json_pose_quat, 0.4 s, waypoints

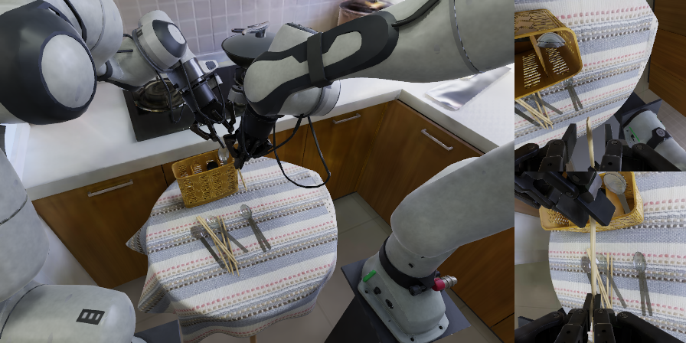R 324 -24 253, 3 37 -93, 2 -93 -37, 5. L 422 -19 252, -50 -38 -78, 0 -90 43, 34. Camera -197 92 791, 65 -21 -73, -30 -95 0
{"right": {"position": [0.324, -0.024, 0.253], "rotation": [0.189, -0.982, -0.005, -0.016], "gripper": 0.005}, "left": {"position": [0.422, -0.019, 0.252], "rotation": [0.214, 0.942, -0.057, -0.251], "gripper": 0.034}}

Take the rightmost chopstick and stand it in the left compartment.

{"right": {"rotation": [0.190, -0.982, -0.007, -0.017], "gripper": 0.000}, "left": {"position": [0.425, -0.020, 0.249], "rotation": [0.217, 0.941, -0.066, -0.253], "gripper": 0.000}}
